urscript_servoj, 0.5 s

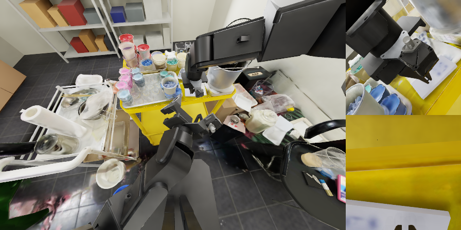R joints -89 17 110 -93 49 64 -44, 558 -75 28, 0 -3 -100, -9 100 -3, 4. L joints -10 0 -47 134 -47 -12 -49, 397 -33 132, 93 -33 -16, -36 -70 -62, 99. Torso joints 80. Base. Camera 219 26 408, 48 -1 -88, -3 -100 0
servoj([-1.5589, 0.3007, 1.9238, -1.6155, 0.8636, 1.1110, -0.7696]) # right
rq_move(245) # right
servoj([-0.1674, -0.0070, -0.8190, 2.3334, -0.8278, -0.2111, -0.8536]) # left
rq_move(2) # left
set_torso([0.080])
set_base([0.000, 0.000, 0.0000])

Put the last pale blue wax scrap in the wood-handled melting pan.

servoj([-1.5710, 0.3046, 1.9138, -1.6317, 0.8566, 1.1120, -0.7714]) # right
rq_move(249) # right
